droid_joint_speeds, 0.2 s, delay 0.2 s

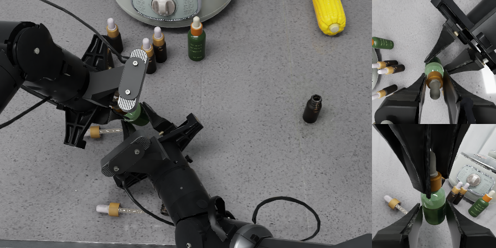R joints 51 115 -62 38 -46 -46, 392 81 68, 87 46 -16, 48 -77 42, 32. L joints -21 100 -92 -17 64 90, 383 105 116, 29 -35 -89, -90 22 -38, 22. Camera 11 -15 690, 51 4 -86, 3 -100 -2

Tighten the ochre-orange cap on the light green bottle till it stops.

[0.00, 0.00, 0.00, 0.00, 0.00, 0.01, 0.78, -0.01, 0.01, -0.02, 0.02, 0.01, 0.22, 0.88]
